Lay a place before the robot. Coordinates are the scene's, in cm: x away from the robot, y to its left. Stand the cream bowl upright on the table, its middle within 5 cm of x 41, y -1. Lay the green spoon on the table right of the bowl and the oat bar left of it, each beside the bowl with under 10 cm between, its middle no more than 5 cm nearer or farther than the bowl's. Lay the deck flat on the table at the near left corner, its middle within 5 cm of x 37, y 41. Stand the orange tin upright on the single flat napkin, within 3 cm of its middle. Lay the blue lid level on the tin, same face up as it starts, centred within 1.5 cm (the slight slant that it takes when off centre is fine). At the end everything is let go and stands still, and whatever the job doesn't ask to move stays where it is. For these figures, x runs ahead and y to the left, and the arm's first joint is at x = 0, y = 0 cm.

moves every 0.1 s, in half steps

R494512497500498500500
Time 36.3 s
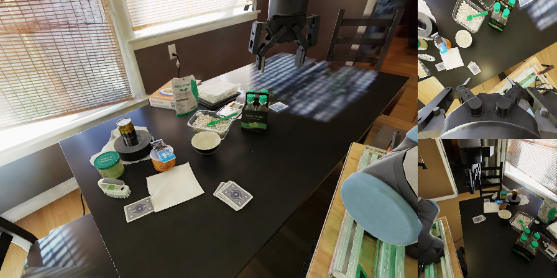C538 R539548366500600500599500517085

R492524494500494500500
R478562485500486500500
R467596477500480500500
R453636465499470499500
R443666458499464499500
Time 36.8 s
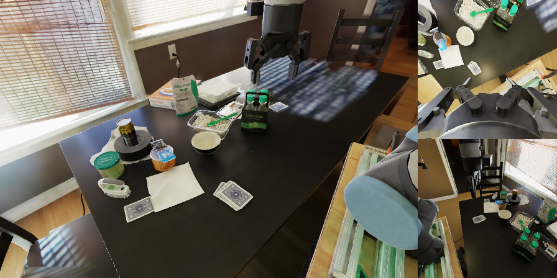C538 R535557365500600501597500524085

R436686453499460499500
R433698448499458499500
R432704446499456499500
R432706443499456499500
R432708443499456499500
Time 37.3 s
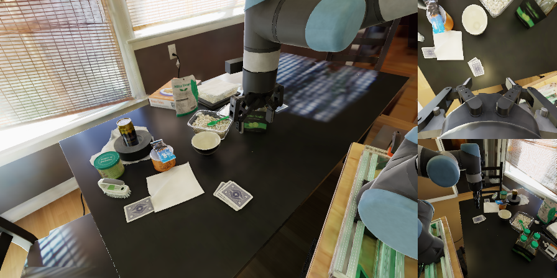C538 R525586358500600501590500544085

R432708443497454500500
R432708443497454500500
R433708442497454500500
R439696445499458499500
R446686449500462500500
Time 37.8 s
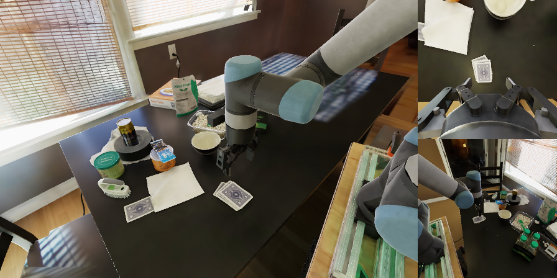C538 R514616352500600500577500564085

R461650460500472500500
R475620468500480500500
R486580477499488499500
R495548483499494499500
R500528489
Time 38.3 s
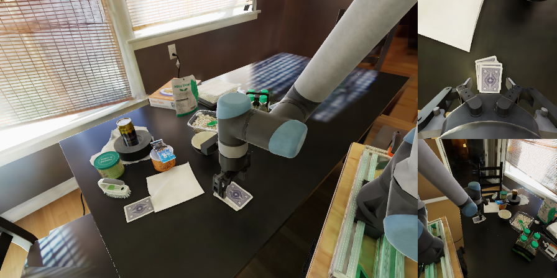C538 R509632348499600500571500571085

R502514490
R503508492
R503506492
R503504494
R503504494
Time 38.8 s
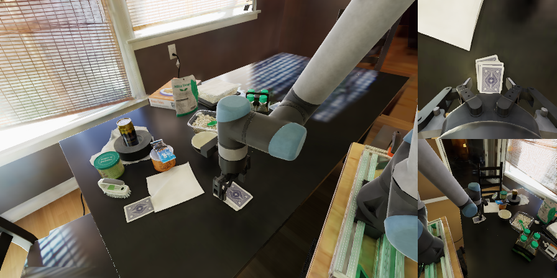C538 R510634347500600500570500571085

hold
hold
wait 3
R501506504
R504514504
R507528504
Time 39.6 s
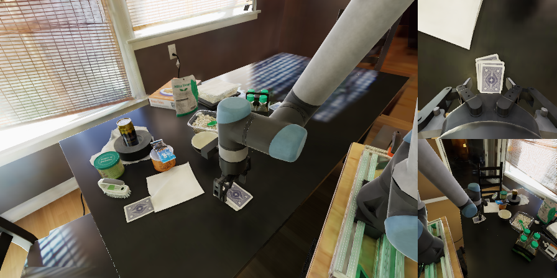C538 R510635347500600500570500571085

R507538504
R507540504
R506540506
R503530506
R503522506
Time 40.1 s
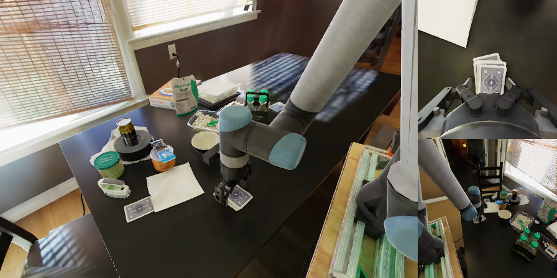C538 R510640347500600500570500572085

R503514506
R503508506
R503504506500500500460
R503502506500500500460
R503502506500500500460
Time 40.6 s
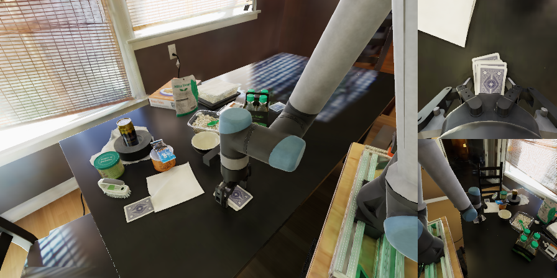C538 R511641347500600500570500572081

R501502504
R501488501500500500460
R501480501500500500460
R501460501500500500460
R501444501
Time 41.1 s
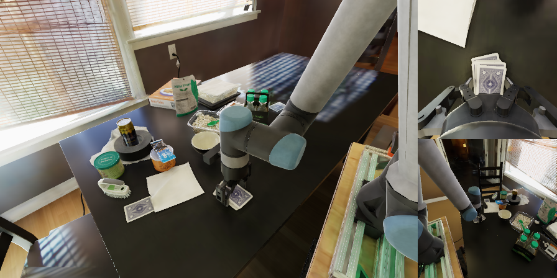C538 R511640347500600500570500572077

R501442501
R499446501
R499460501
R497472503
R497482503
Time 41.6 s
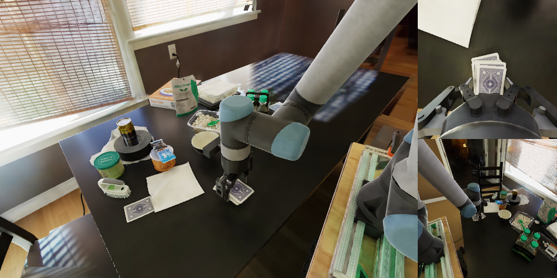C538 R511633347500600499570500572077

R497488503
R497492503
R497492503
R497494503
R497496503
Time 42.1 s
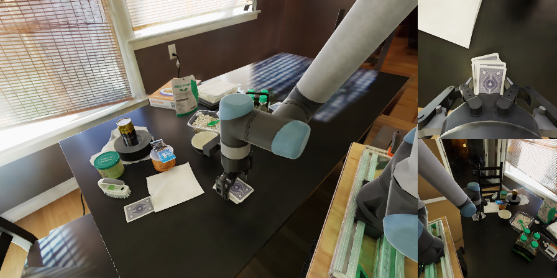C538 R511632347500600500570500572077

R499498501
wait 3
R490498487
R482494476
R456484440500498500490
R431476405500494500490
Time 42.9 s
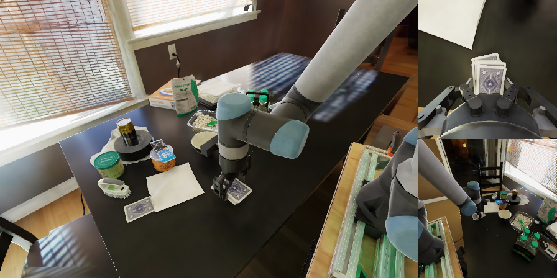C538 R509631345500600500570500572077

R405472366500492500490
R386470340500490500490
R372478320500488500490
R367486309499488499490
R364500303500486497490
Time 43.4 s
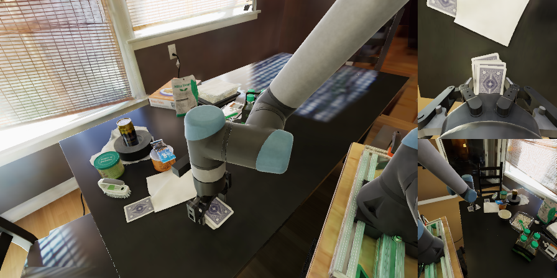C538 R492627323499600500567501575077

R363510299500486497490
R373524309500486497490
R380536319500488500490
R408560358500490500490
R434580394500494500490
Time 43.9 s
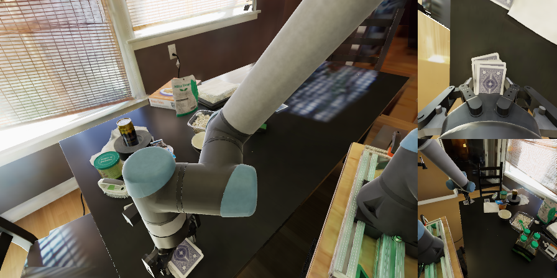C538 R473630298500600500562500578077

R462580431
R481574457
R492556474
R499538484
R502526487
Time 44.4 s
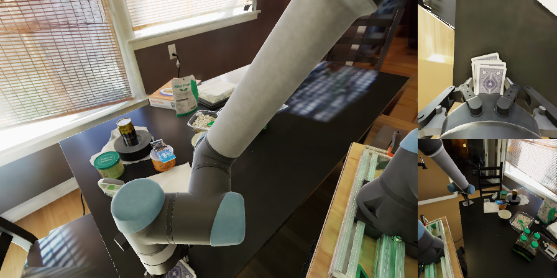C538 R469639292499600500562500579077

R503516489
R503512492501498499514
R503508492501498499508
R503506492501498499508
R503506492499498499508
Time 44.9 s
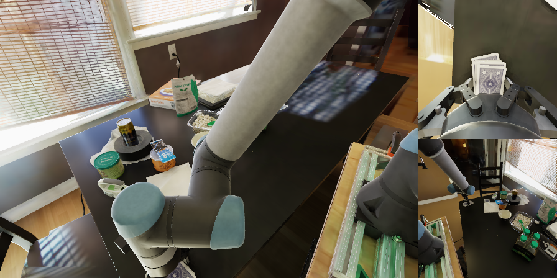C538 R469640291500600500561500579082

R502504493499498499506
R502502496
hold
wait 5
R500486503
R500472503
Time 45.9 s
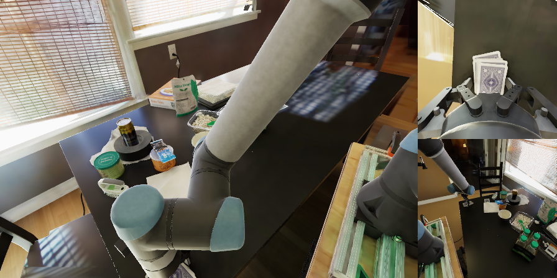C538 R469641290501600500561500580085

R497434514501502501500
R495398524
R487368559501510501500
R480350594501514501500
R475344627501518501478
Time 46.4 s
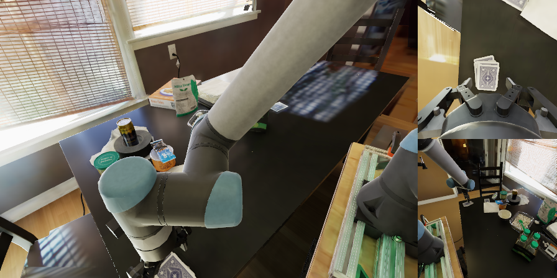C538 R468627295501600500563500578085

R471344649501520501478
R469356670500522500478
R468366683500524500490
R466390696500524500491
R464408706501526501500
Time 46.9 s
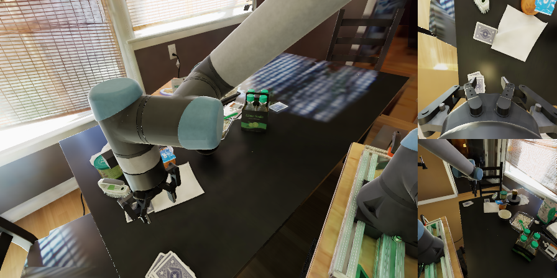C538 R463607319501600500571500571063

R463438716501526501500
R461460720501526501500
R461482725501524501500
R462498727500524500500
R462512727500524500500
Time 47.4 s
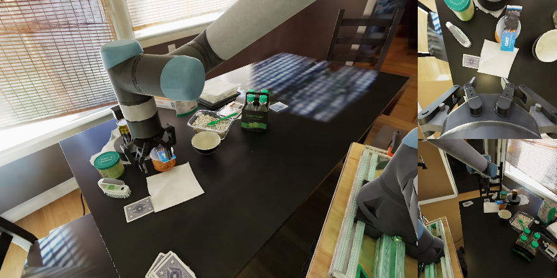C538 R457601351500600500579500562063

R462520727500524500500
R466528713500522500500
R469536699500520500500
R477542655500516500500
R485544614500512500500
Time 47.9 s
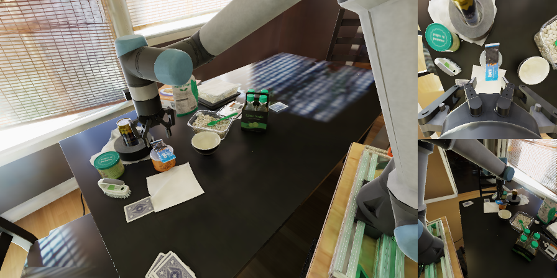C538 R451605380500600500585500553063

R493536573500508500500
R498526544
R501516527
R501508516
R501506513
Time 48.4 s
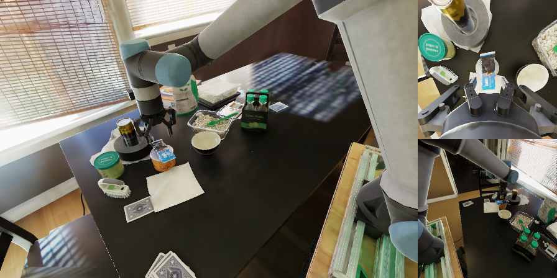C538 R451608386500600500586500551063

R501502510
R501502507
hold
hold
hold
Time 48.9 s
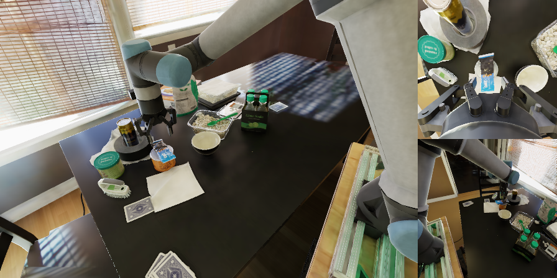C538 R451609388500600500586500551063

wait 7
R499508496
R499518496500498500500
R496544493500494500500
R495568491500492500500
R495578491500492500500
R495582491500494500500
R495572491
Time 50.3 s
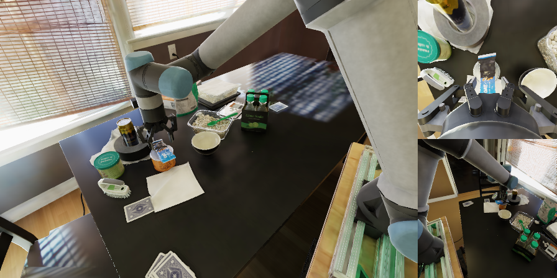C538 R450617388500600500585500553063

R496560493
R497544491
R499530493
R499520493
R499514493
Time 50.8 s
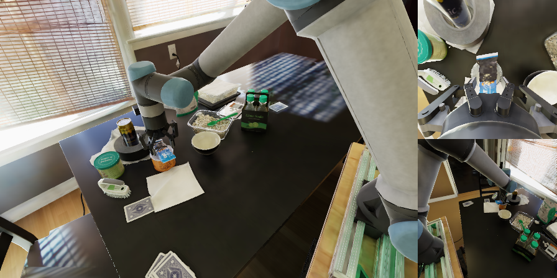C538 R450623387500600500585500553063

R499510493499498499460
R497506494499498499460
R499504496500500500460
hold
R499500499500500500460
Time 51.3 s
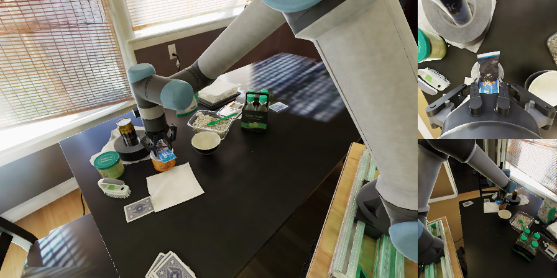C538 R450624387500600500584500554040

R500498500500500500460
R500490500500500500460
R501484501500500500460
R501464501
R500446503
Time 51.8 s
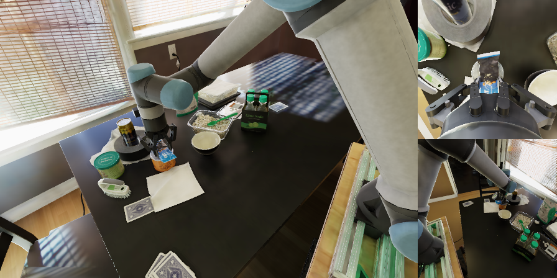C538 R450623386500600499584500554040

R500440503
R497440503
R497454503
R497466503
R498476504
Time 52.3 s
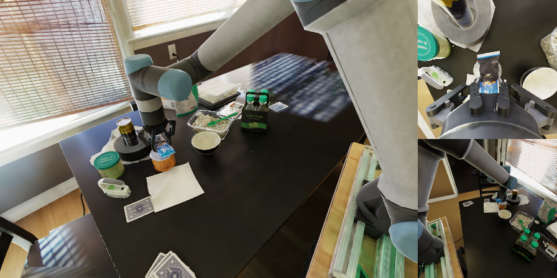C538 R450617386501600499584500554040

R498482504
R498484504
R498486504
R498490504
R498494504
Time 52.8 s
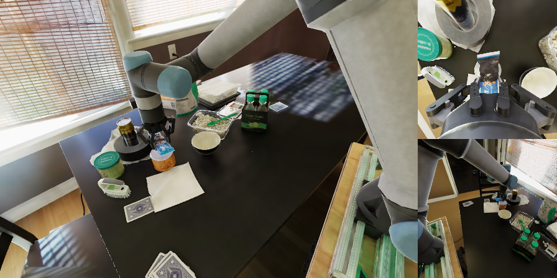C538 R450615386500600500584500554040

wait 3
R501504501
R501504501
R501504501
R501504501
R501504501
R501504501
R501504501
R513502493
R526498486500498500490
R563492465500492500490
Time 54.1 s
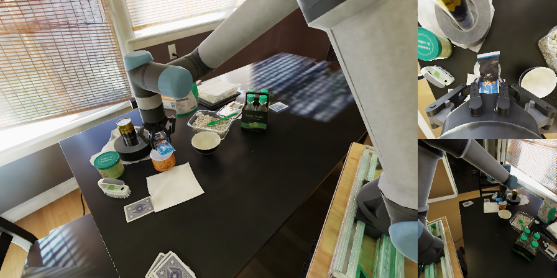C538 R451615386500600500584500554040

R596482447500486500490
R635478427500478500490
R663476410500472500490
R682486398500468500490
R693496393501466501490
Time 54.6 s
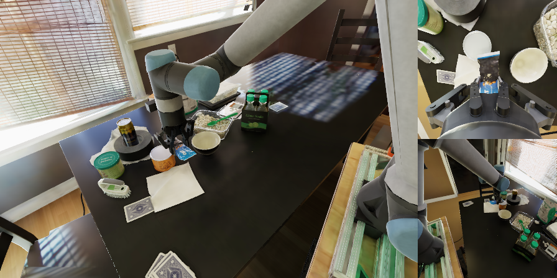C538 R471613375501600499578500563040

R693526393501464501490
R689552394501464501490
R675586402501466501490
R660610410501468501490
R620616432501476501490
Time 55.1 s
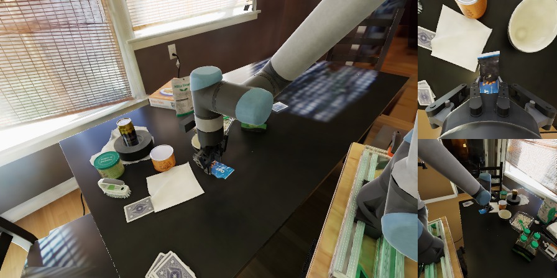C538 R498623360500600500565500576040

R585614452500484500490
R552596470500492500490
R529578484
R516554490
R509534495
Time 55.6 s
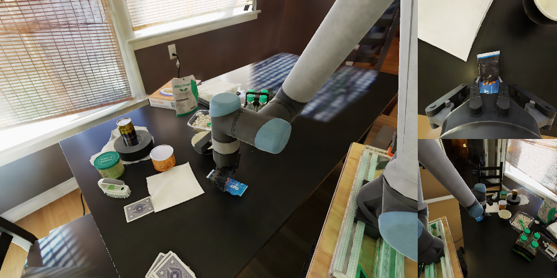C538 R506636356500600500561500579040

R506520497
R504510499
R504506499500500500520
R501502499500500500520
R501500499500500500520
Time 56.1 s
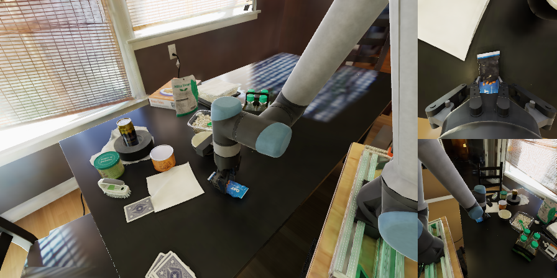C538 R506638356500600500561500579042

R500498500500500500520
R500498500500500500516
hold
hold
hold
R500484500
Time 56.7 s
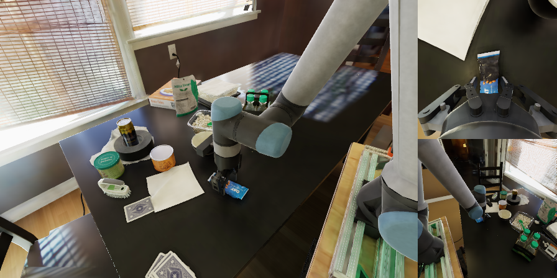C538 R506638356500600500561500579060

R500470500
R494432506501500499500
R488398511504500499500
R468366533509500495500
R449344554513498490500
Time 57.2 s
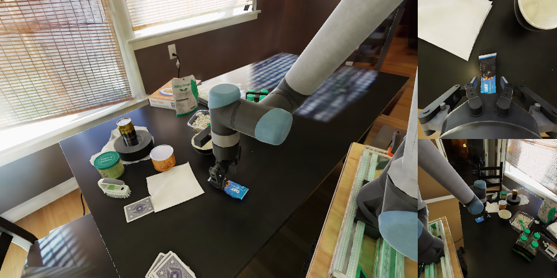C538 R505628357501600501562498579060

R425344578522498485477
R406350596526498481477
R387390613527498479477
R374428626529498478490
R374468626526498481489
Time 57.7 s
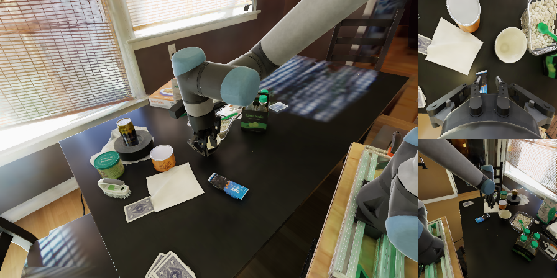C538 R492609373511599513560483578037

R378498622524498482500
R407520594519498488500
R436534569513498490500
R461532540509500495500
R477524519
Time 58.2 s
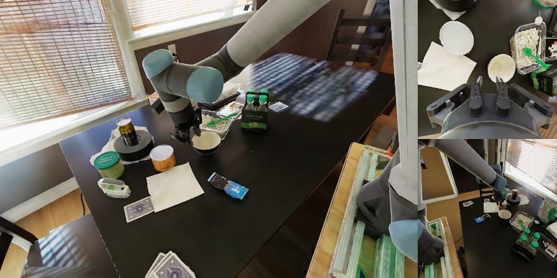C538 R480611387517596522559472576036

R486516508
R490510501
R492506497
R492504497
R493504496
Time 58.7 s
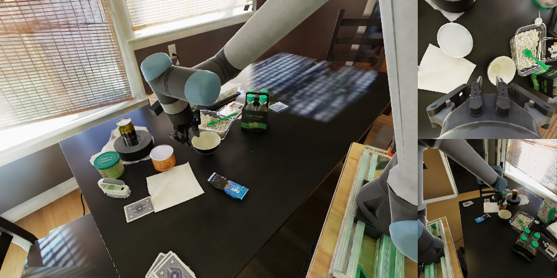C538 R479612388518596523559471575036

R494502497
R497500497
hold
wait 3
R503508503
R506518506
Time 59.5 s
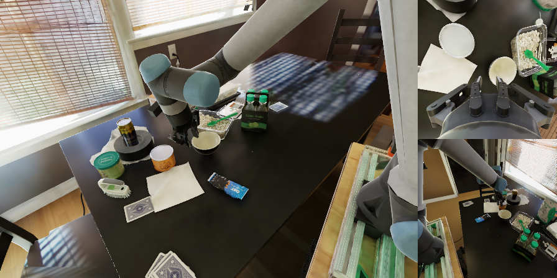C538 R478612387517596523559471576036

R510542513
R515566519
R516576523
R519578523
R518568522
